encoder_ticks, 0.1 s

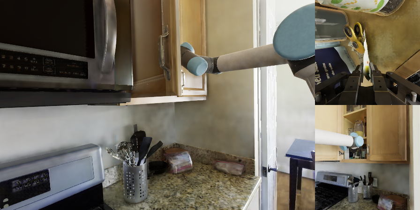R joints -196 -71 68 -122 -52 49, 778 79 546, 60 47 -65, -51 -39 -76, 11. Camera 178 614 497, 69 -72 -4, -72 -69 -3
-177,1246,2818,655,1452,2606,11

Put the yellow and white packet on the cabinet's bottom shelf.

-177,1245,2818,655,1453,2606,0
